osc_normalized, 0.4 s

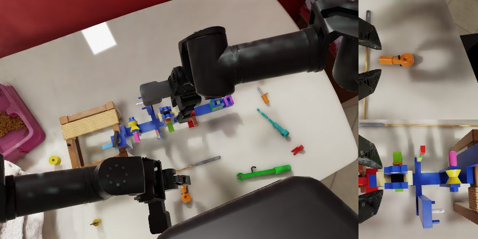R 385 -40 137, -2 19 -98, 100 -3 -3, 37. L 174 29 62, -14 -30 -94, 15 94 -32, 36. Camera 168 29 942, 23 -8 -97, -33 -94 0

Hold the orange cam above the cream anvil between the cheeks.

[0.000, -0.012, 0.055, 0.000, 0.000, 0.000, 0.17, 0.000, 0.000, 0.000, 0.000, 0.000, 0.000, 0.22]
